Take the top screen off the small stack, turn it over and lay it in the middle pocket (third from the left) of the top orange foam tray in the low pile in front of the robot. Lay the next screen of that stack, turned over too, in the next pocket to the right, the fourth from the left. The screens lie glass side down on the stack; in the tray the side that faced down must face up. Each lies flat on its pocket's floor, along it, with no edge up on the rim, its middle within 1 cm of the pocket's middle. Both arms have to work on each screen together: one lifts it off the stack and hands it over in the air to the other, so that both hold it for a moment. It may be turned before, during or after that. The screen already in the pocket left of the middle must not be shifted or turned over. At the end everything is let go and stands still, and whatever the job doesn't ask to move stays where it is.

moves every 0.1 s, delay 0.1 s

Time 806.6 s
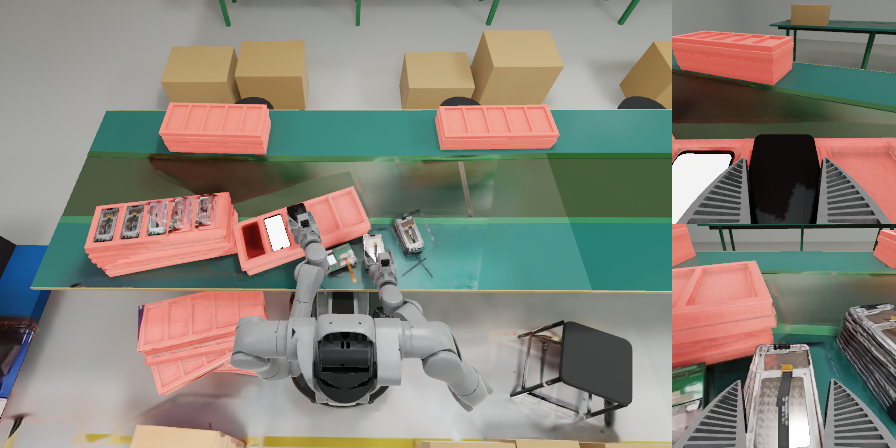C561 R537849418491555583599500511085e588794276 L456832451469549582593500536073e449803305

R497503501 L501504500
R497502501 L502503499
R496501501 L502503498
R496501501 L502504498
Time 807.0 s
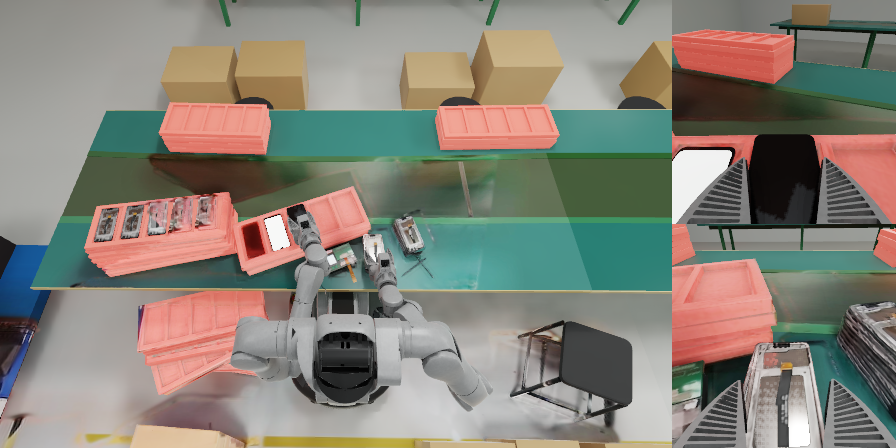C561 R537850419491555583599500511085e588794276 L455833450469549582593500536073e449803304

R497500501 L503503499
R497500500 L503502498
R497500500 L503501498
R497501500 L503501499
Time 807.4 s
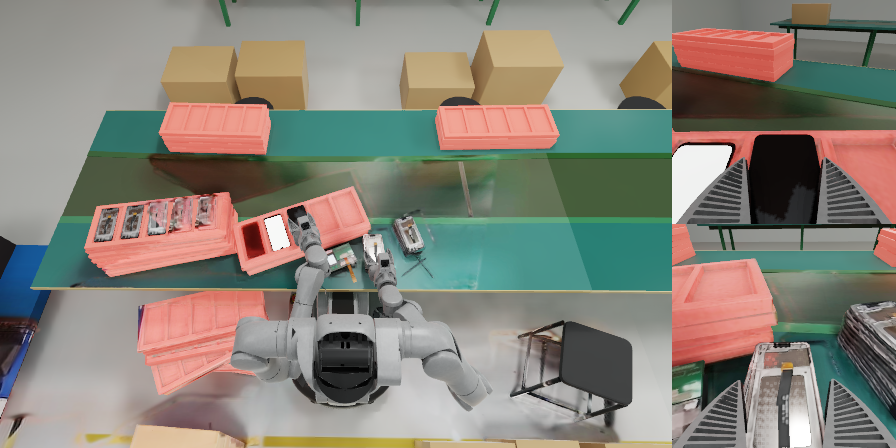C561 R537850419491555583599500511085e588794276 L456834450469549582593500536073e449804304

R498501501500500500495 L502500500501500500514
R499500501500500500495 L502500500501500500514
R500500500500500500490 L502500500500500501509
R501500499500500500490 L502500500
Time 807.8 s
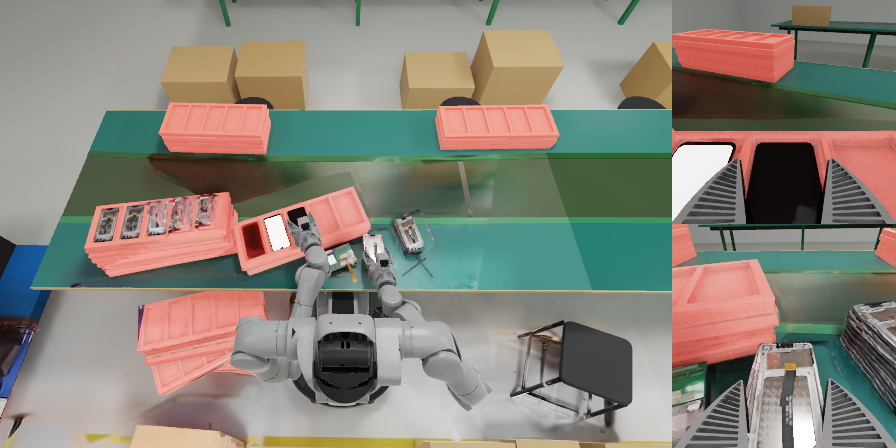C561 R536850419491554583599500511078e588794276 L456834449469548582593499536085e449804303

R501500500500500500490
R500500500500500500490
R500500500500500500495
R500500500500500500495
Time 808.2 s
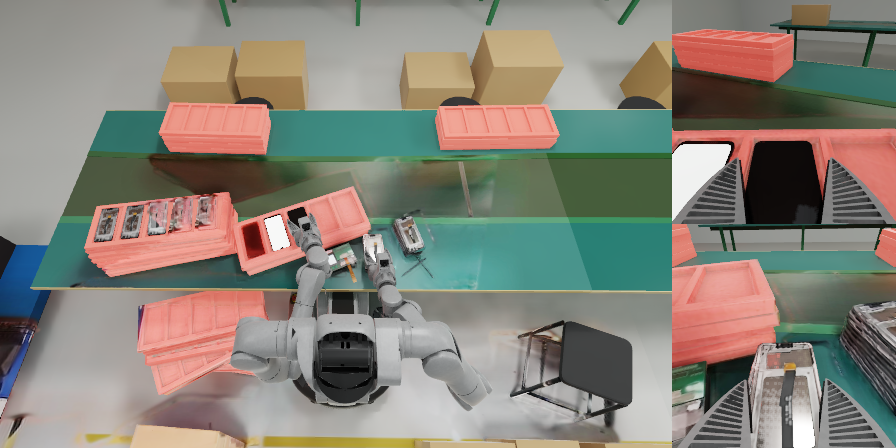C561 R536850419491554583599500511073e588794276 L456835449469548582593500536085e449804303

R500500500500500500495
R500500500500500500505
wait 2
R500495500 L501494500502501497500
R500489500 L501488500504502495500
R500479500500500502500 L501487498506504490500
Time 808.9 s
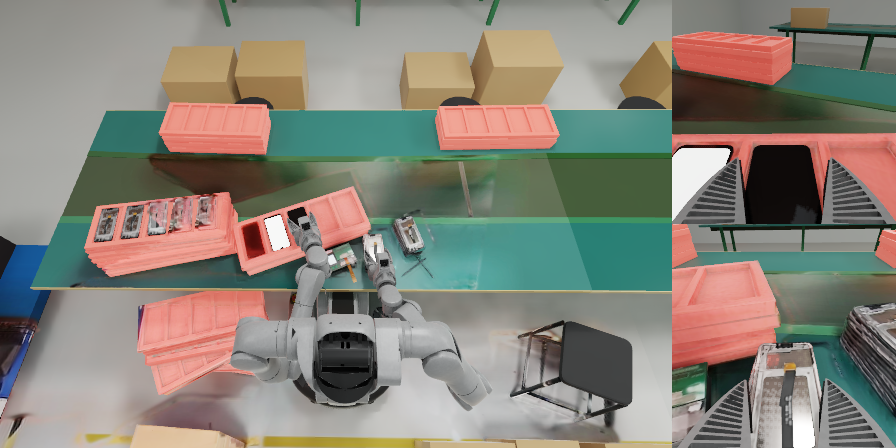C561 R536850419491554584599500511073e588794276 L457833450469547583594499535085e448804303

R500473499499500505500 L502488497508506486500
R499473498499500511500 L502488495509506485500
R497475498499501517500 L503488494509506484500
R495476498498501520500 L504488492509506484500
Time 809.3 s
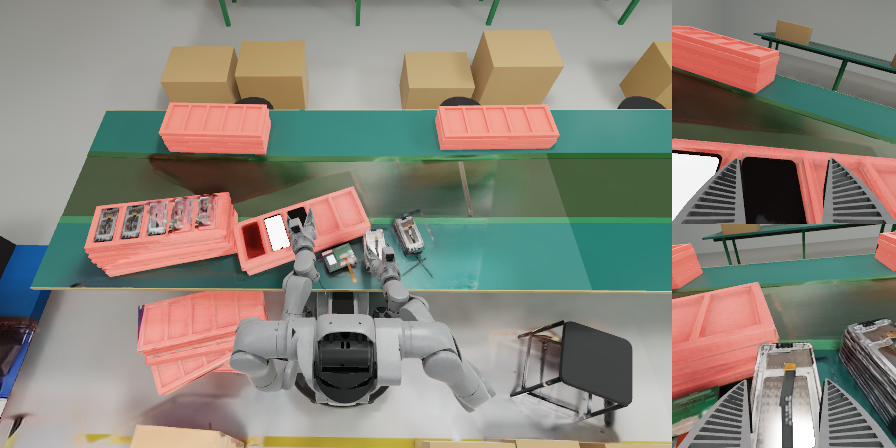C561 R537838419485553583599511511073e589793275 L458826450486540590594476526085e443803293

R495475498498501520500 L504488491508506484500
R494474499499501520500 L505489491507506483500
R493475500499501520500 L506488490506505483500
R492475502499501520500 L508489489506505483500
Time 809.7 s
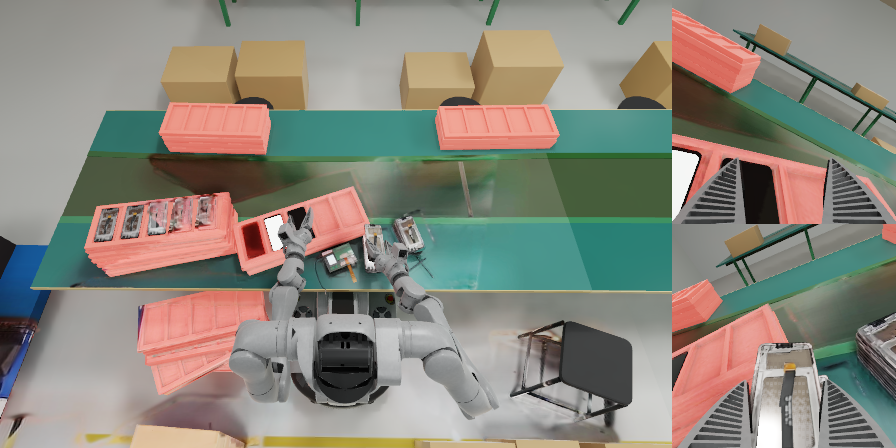C561 R535829419473550582593536509073e589792272 L460821448501532595588455515085e439801283

R490475503499501520500 L509490489505506482500e494494482
R488478504499501520500 L509493488504506482500e494495484
R486480505499501520500 L510494488504505483500
R483483507499502520500 L511496487502505482500
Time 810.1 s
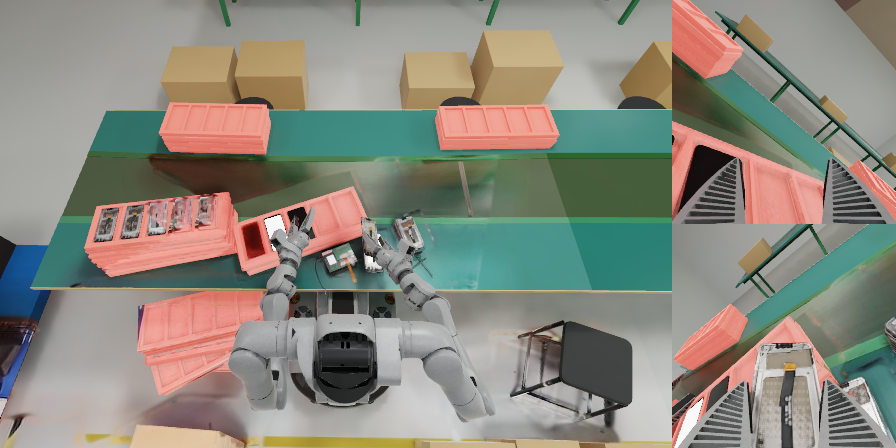C561 R529819420458540582577563508073e586793271 L465815443517520596572431502085e438799276

R482484510499502520500 L511496488501506481500
R477488509499501520500 L513497488500506482500
R476491509499501520500 L514498488500506482500
R475494509499501521500 L514499488499506481500
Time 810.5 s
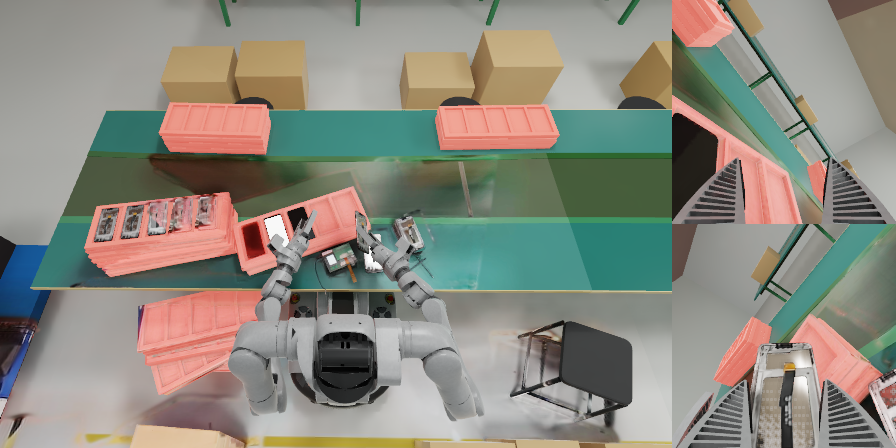C561 R521814423450529582557582505073e579795271 L470813439530512595552415495085e438798272

R475495509499501521500 L514500488498506482500
R475496508499501520500 L515499489497506482500
R475497508499502520500 L515499491496507482500
R476498507498502520500 L515498493496507483500e493501505
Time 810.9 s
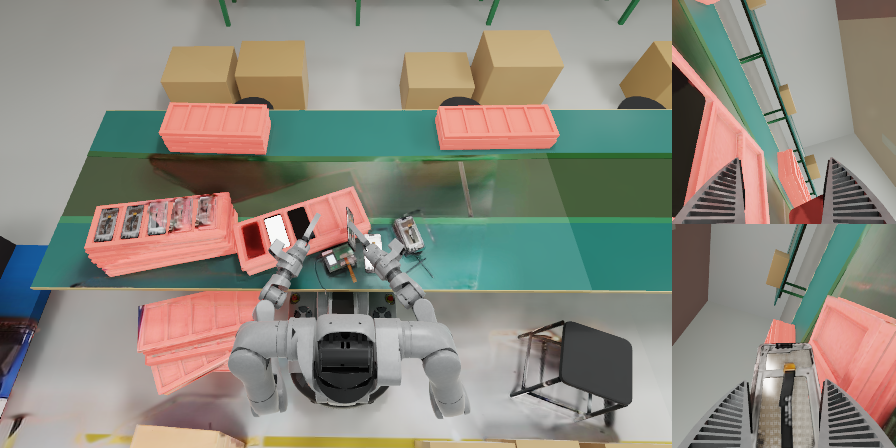C561 R510813426444516582531595503073e570798273 L476813434540506591527404494085e438798272

R479498506499501519500 L513498494496506485500e493501506
R486498504500501513500 L508500496497504490500
R488499503499501508500 L507499498498502494500
R487497502499500506500 L508499499499501495500
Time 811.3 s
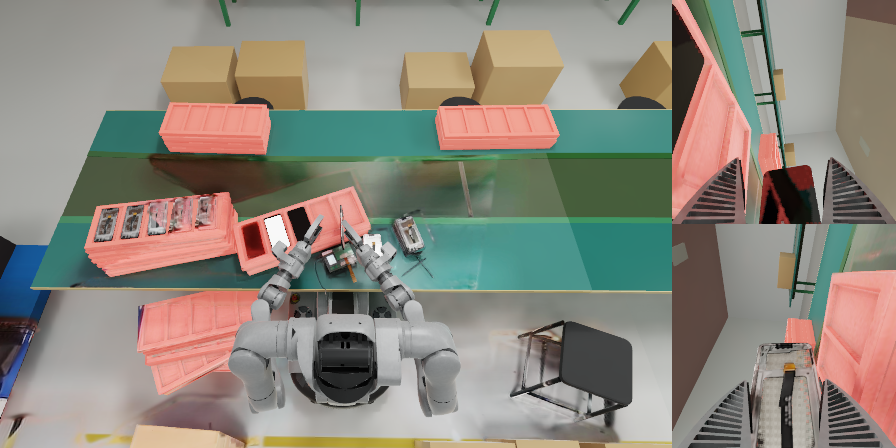C561 R503813427443505582511599501073e563799274 L482813432548502588509400498085e437798274

R488496502500500506500 L508498499499501495500
R491496502500500505500 L508497498499502496500
R493497502500501504500 L507497499500501497500
R494497502500501503500 L506497499500501497500
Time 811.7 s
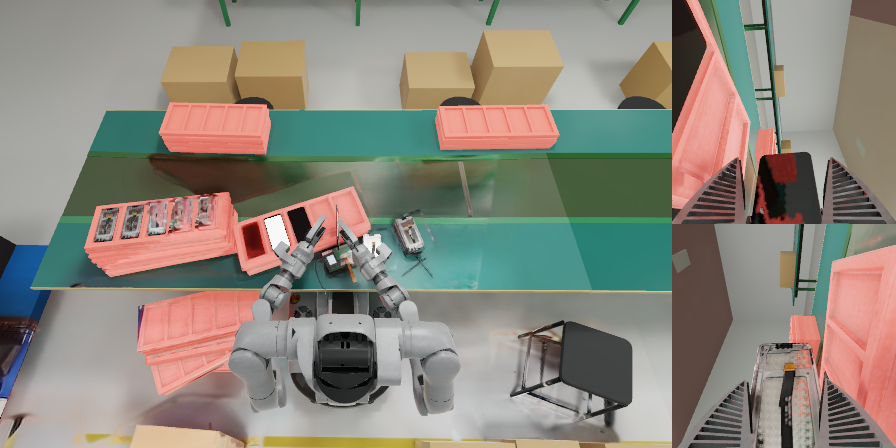C561 R499813427443503582505600500073e560799274 L484813432549502587504400499085e437799274

R494498501500500503500 L504497499
R494499501 L504497499500501498500
R494498501500500503500 L505498499499501497500
R494498502 L504498499
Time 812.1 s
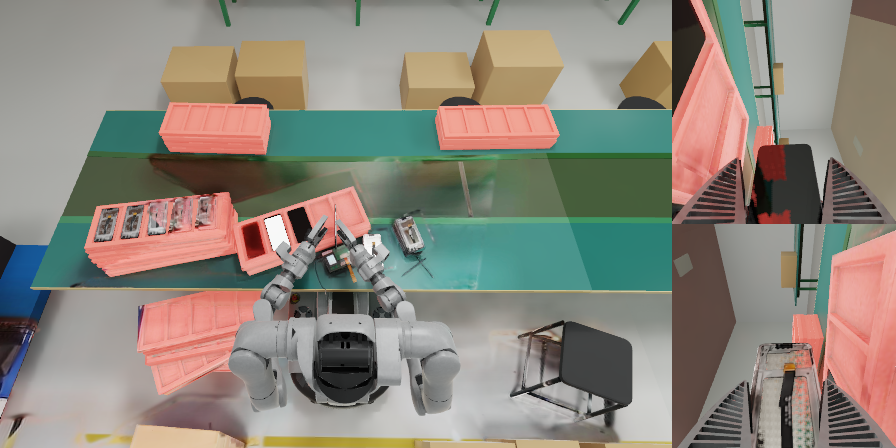C561 R497813427443501582502600500073e558799274 L486813432550501586502400500085e438799275

R496498502 L503497500e496500500
R498497501 L501497500e496499500
R499497501
R499498501
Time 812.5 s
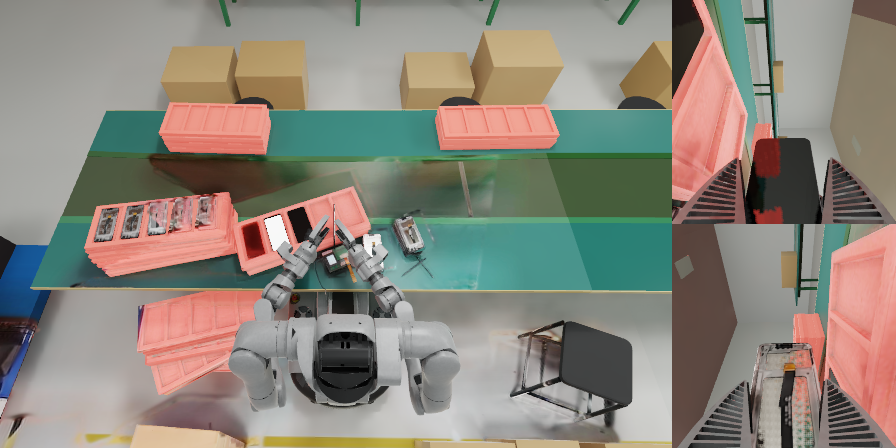C561 R496813427444500583500600500073e557799275 L488812432551501586501400500085e437799275

R499498501
R499498501
hold
hold
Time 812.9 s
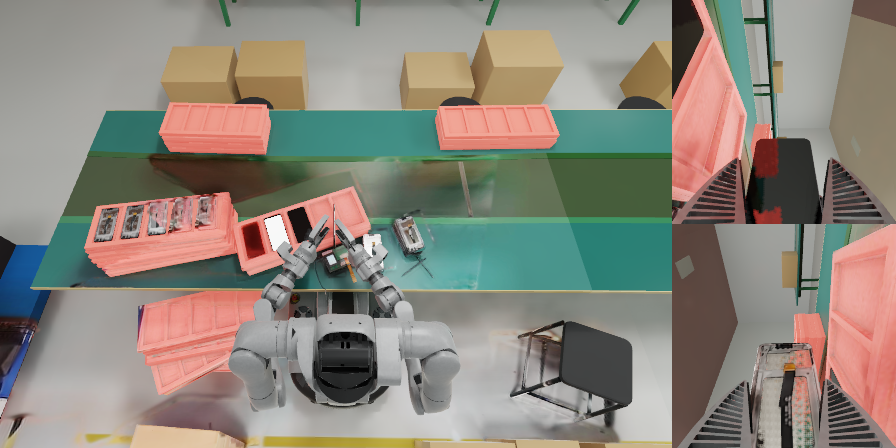C561 R496813428444500583500600500073e557799275 L487812432551500586500400500085e437799275

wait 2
L504500503
L507501505
L509500506
L507500506
L506500505
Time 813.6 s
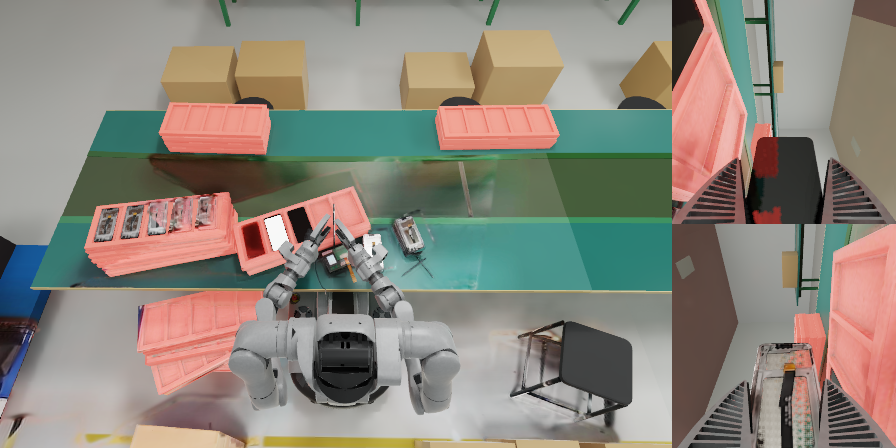C561 R496812428444500583500600500073e557799275 L489812433551500586500400501085e438799276

L506499504
L506499503
L506500503
L507500503
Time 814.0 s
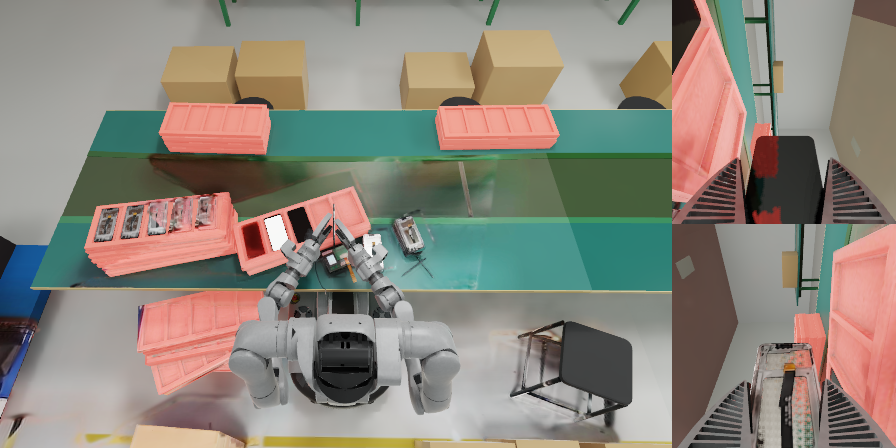C561 R496812428444500583500600500073e557799275 L490812434551500586500400501085e439800277

L506499502
L503499502500500500495e495500502
L502499502500500500495e495500502
L501499501501500500490
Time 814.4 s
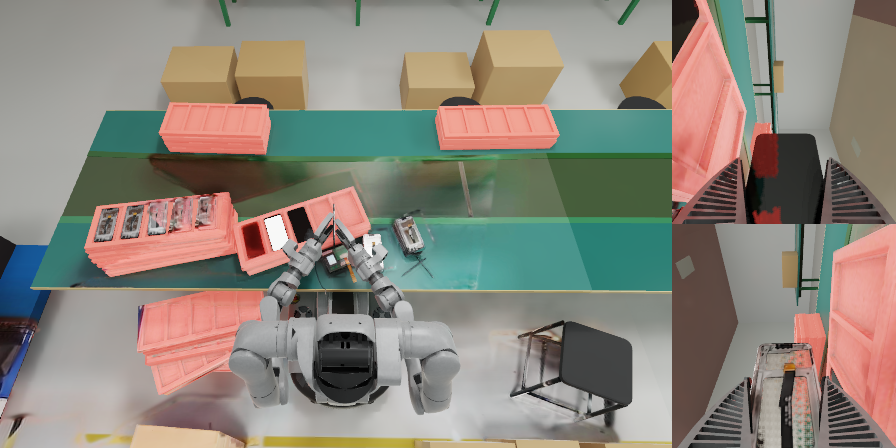C561 R496812428444500583500600500073e557799275 L492813434551501586500400501082e439800277

L502499500501500500490
L502499500500501500490
L502500500500501500490
L501499500500500500495
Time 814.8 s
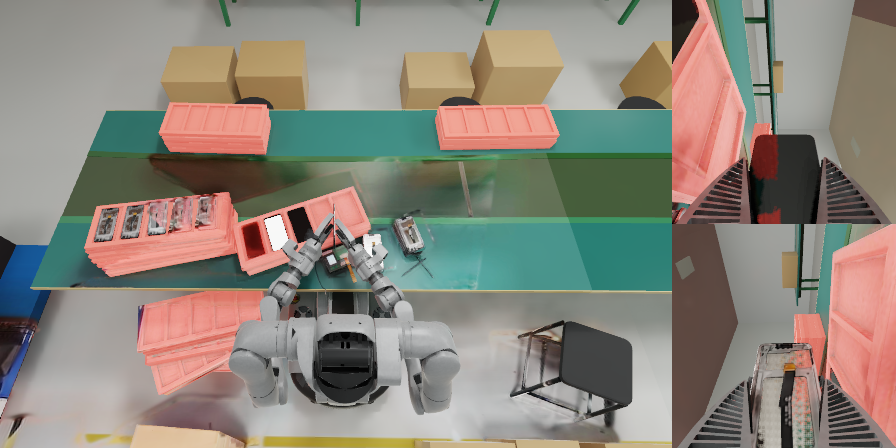C561 R496813428444500583500600500073e557799275 L492813435551500586500400501073e438800278

L501499500500500500495
L501500500500500500495
L501500500500500500505
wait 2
R499500499500500500514
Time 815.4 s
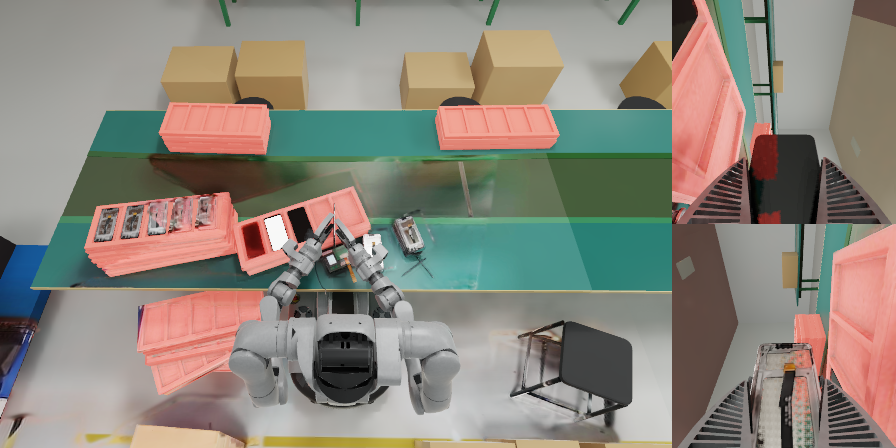C561 R496813428444500583500600500073e557799275 L492812435551500586500400500072e438800278

R499500499500500500514
R500500499500500500509
hold
hold
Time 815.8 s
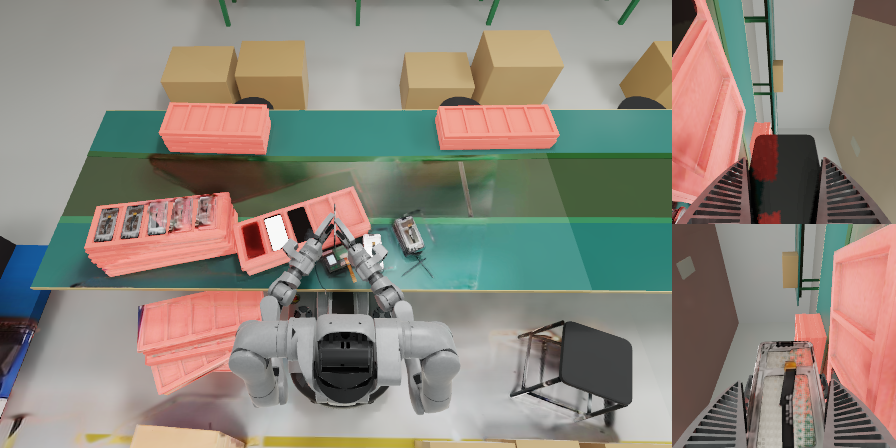C561 R496812428444500583500600500085e557799275 L492812435551500586500400500072e438800278

hold
R506500500 L494500502500500504500
R511500500 L489501504500500508500
R516500500 L488501507499500514500
R516500499 L490501510499500518500
R515499499 L491498512500500519500
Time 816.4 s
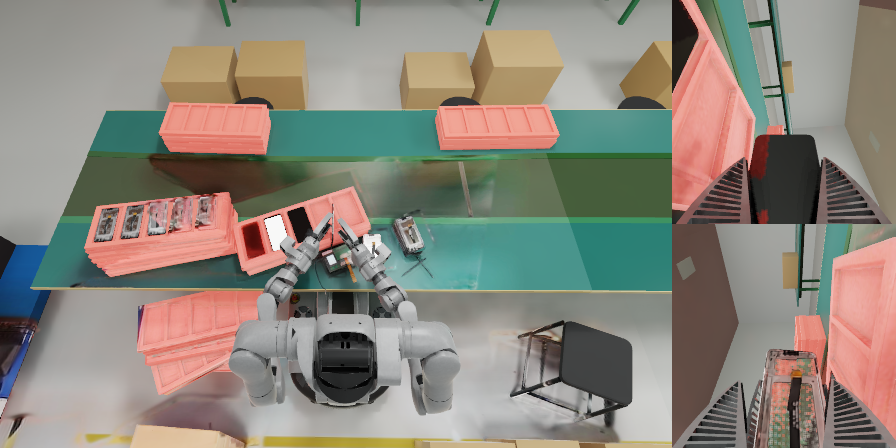C561 R499812427444500583500600500085e559799274 L489814436550510586514401503073e436800279

R515499498 L493499513499499520500
R515499497 L496498513499499520500
R515499497 L495497514500499519500
R515498497 L495498514500498519500
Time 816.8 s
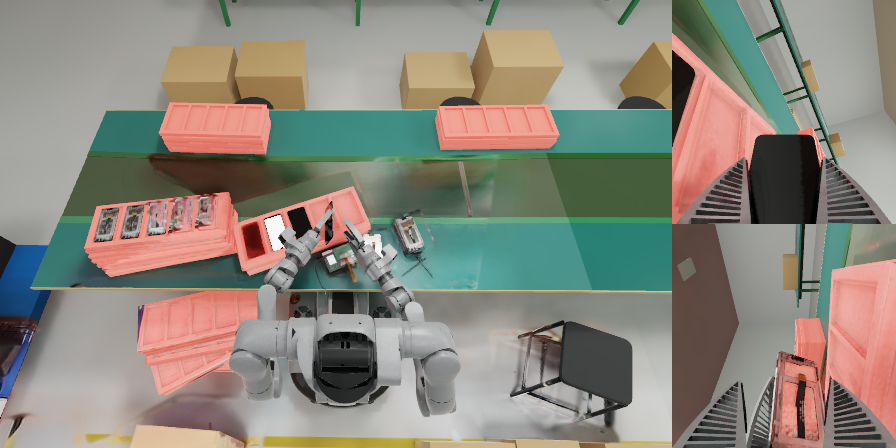C561 R505812427444500583500600500085e562799273 L486816441544526586542410506073e433801284

R515498497 L496499514499498519500
R515498496 L496498514499498519500
R515498495 L497498514499498519500
R514498495 L497499514499497519500
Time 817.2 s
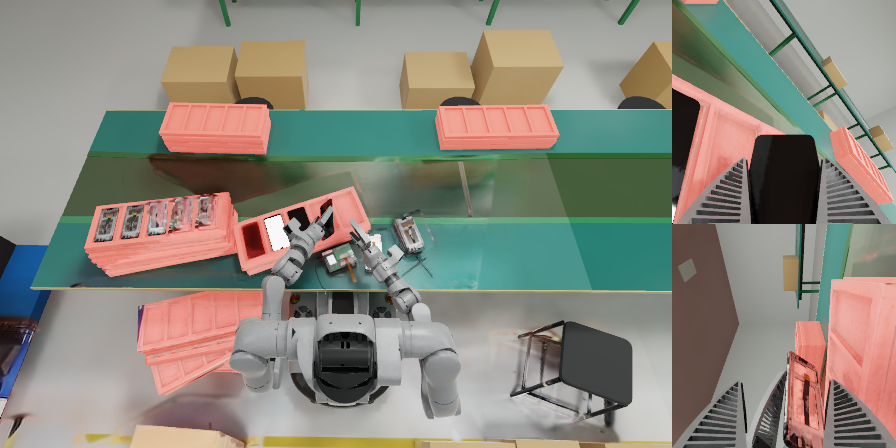C561 R511811425444500583500600500085e565798272 L484818446532539586566425510072e433802293

R514498495 L497499515499496519500
R514497495 L497500515499496519500
R514497494 L497501514499496518500e508500531
R514496494 L497502514499496518500
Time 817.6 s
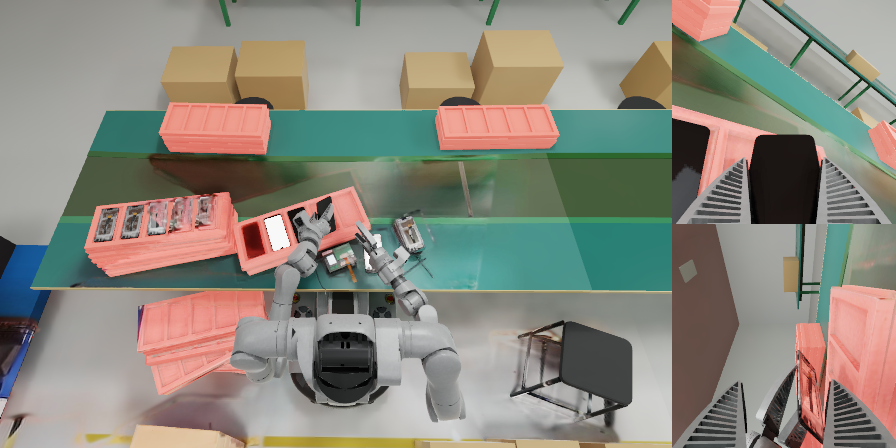C561 R516810423444500583500600500085e568797270 L483819451514548586583447516072e436803304

R514497494 L497503514499495518500
R513497494 L497503514499494518500e527499525
R513497493 L498504513499494518500e532498523
R513496493 L502506511498495517500
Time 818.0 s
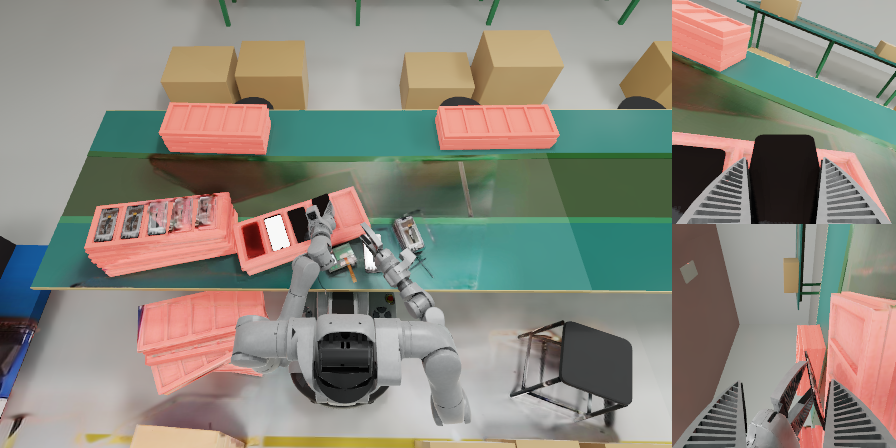C561 R521808421444500583500600500085e571796268 L480821456493551586593472524072e442802314

R512496493 L500505510498495517500
R508497496 L499502508499496511500e523497511
R505498497 L500502507500498505500e522498501
R505498498 L502507504499499503500
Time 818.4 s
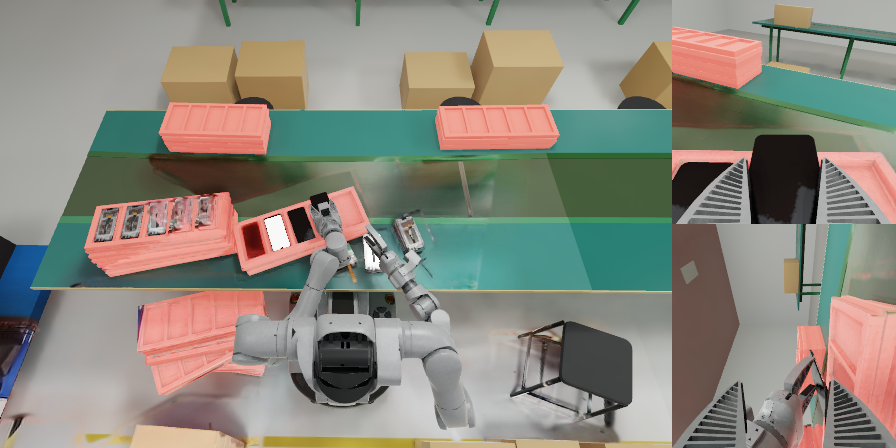C561 R524807419444500583500600500085e573794266 L480823459478549584595491531072e451801321

R506498498 L500509503499498504500
R505498498 L499504505500498504500e507498505
R504499498 L500502505
R505499499 L501502504500499502500
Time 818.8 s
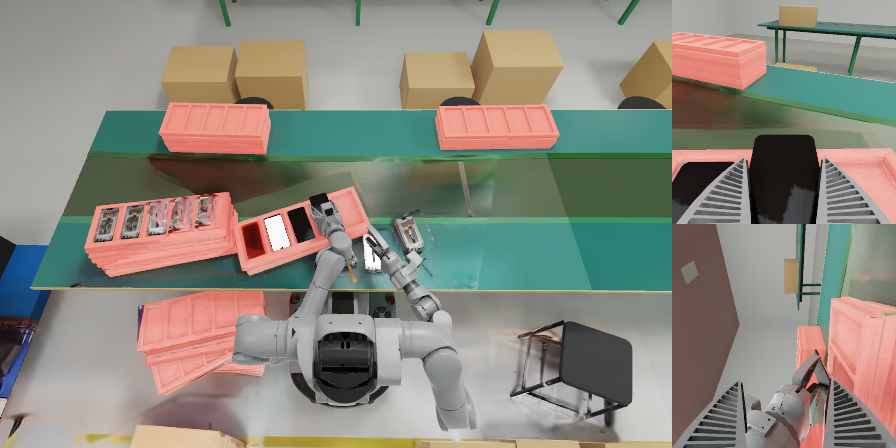C561 R525807418444500583500600500085e574794265 L480826460473549583594497533072e455800322

R505498499 L499503504500499503500
R504498499 L500502504500499503500
R503499500 L499500503
R503499500 L500499502
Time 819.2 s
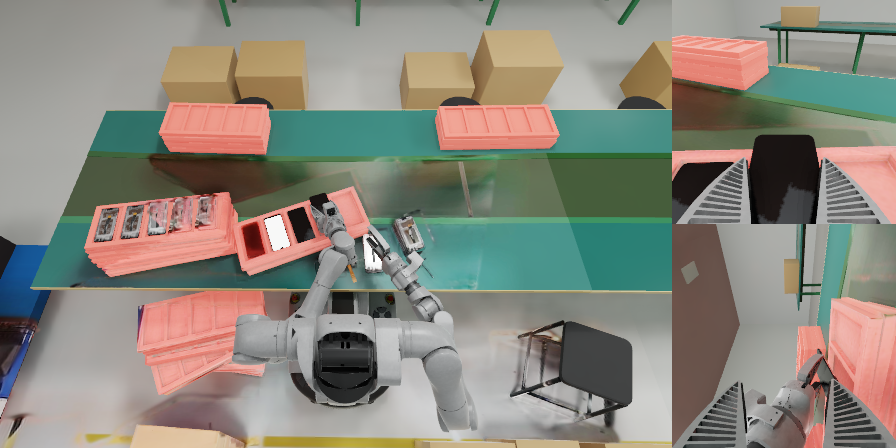C561 R526806417444500583500600500085e574793265 L479827461470549582594500534072e456800323

R503499501
R502499501
R502499501 L500498501
R502500501 L500498501
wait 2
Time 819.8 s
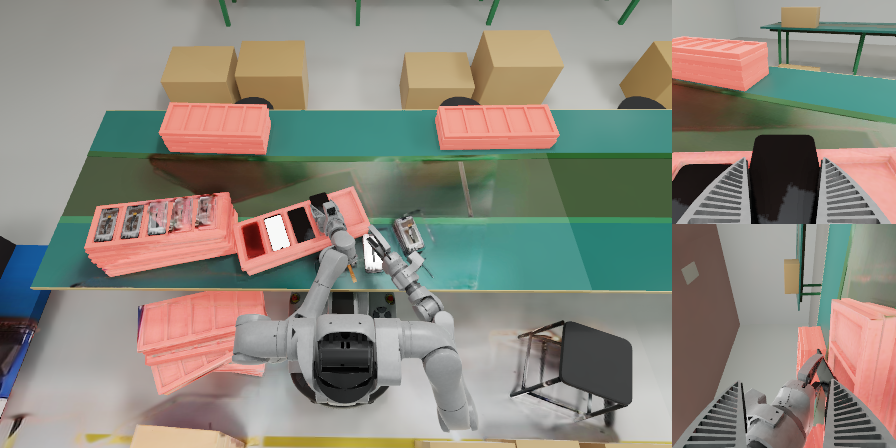C561 R527806417444500583500600500085e574793265 L479827462470548582594500534072e456800324

hold
L500507498
L501515496501500500500
L501519495
L500517495
L501512496
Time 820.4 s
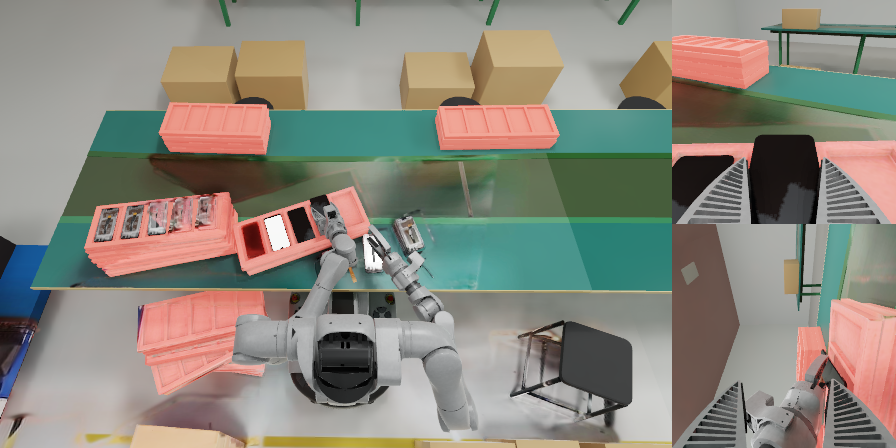C561 R527806417444500583500600500085e574793265 L480831461469547583594500535072e455800322

L502509496
L501507496
L501505497
L501504497
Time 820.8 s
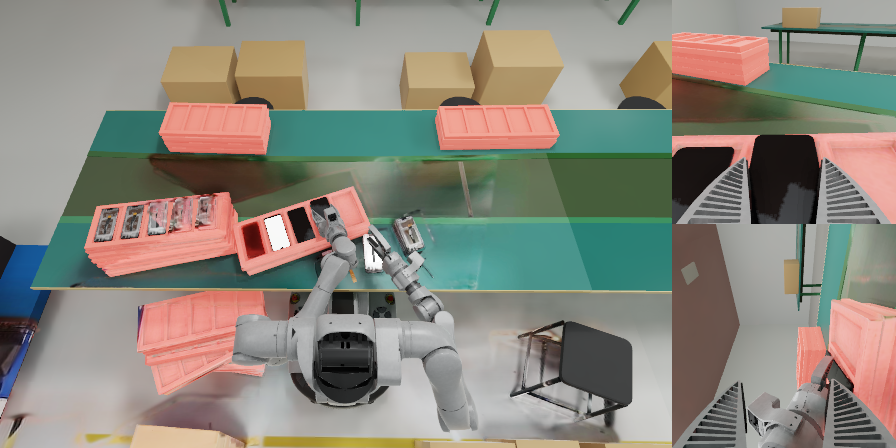C561 R527806417444500583500600500085e574793265 L480833460469547583594500535072e455800321

L501503498
L501503498500501500515
L500502499500501500515
L500502499500500500510
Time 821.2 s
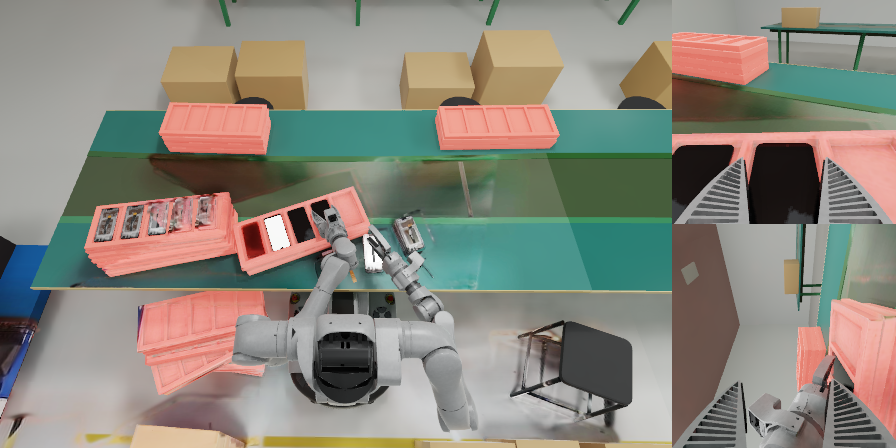C561 R527806417444500583500600500085e574793265 L480834459470547583594500534080e455801321

L500502499
L501502499
L501502499
hold
L500494499
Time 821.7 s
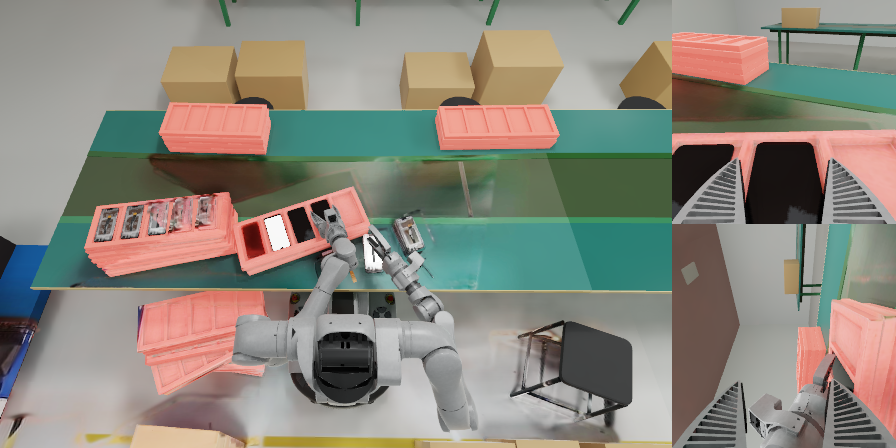C561 R527806417444500583500600500085e574793265 L480834459470547583594500534086e455801321

L500486499
L500477497500502500500
L501471495500504500500
L500469493500505500500
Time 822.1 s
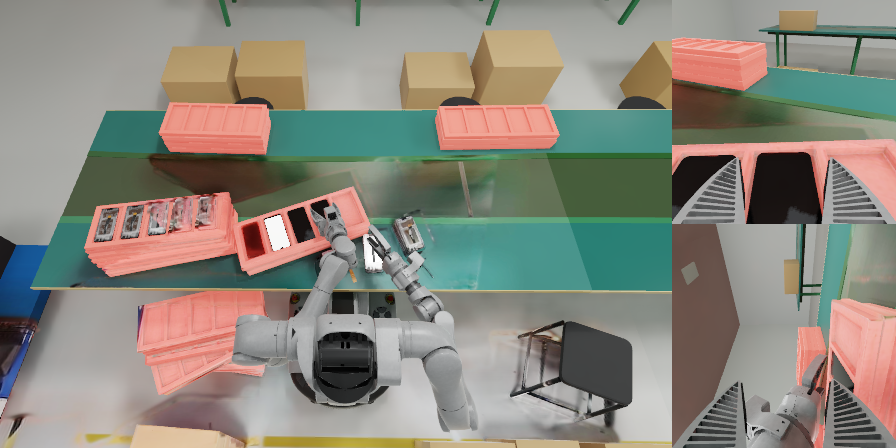C561 R527806417444500583500600500085e574793265 L480829459471547583594500533086e455801320

L498469491499505500500
L497468490499504500500
L498468490500504500500
L499481494
